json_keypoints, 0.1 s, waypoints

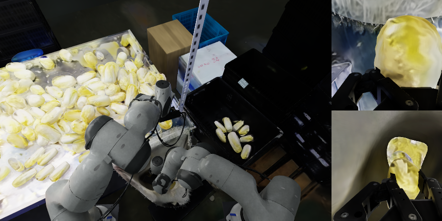R 307 80 -375, -1 3 -100, 46 89 2, 36. L 552 28 41, 0 -1 -100, -30 95 -1, 71. Camera -85 31 1121, 55 -1 -84, -2 -100 0
{"right": {"points": [308.6, 76.2, -255.1, 294.2, 55.5, -375.7, 319.7, 104.9, -374.3]}, "left": {"points": [552.1, 28.7, 160.9, 538.0, 71.5, 40.6, 565.6, -15.5, 41.1]}}

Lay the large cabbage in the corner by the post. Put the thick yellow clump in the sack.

{"right": {"points": [306.5, 77.0, -251.1, 288.2, 47.9, -371.7, 321.7, 112.6, -370.3]}, "left": {"points": [552.1, 28.8, 162.9, 535.6, 79.2, 42.6, 568.1, -23.2, 43.2]}}
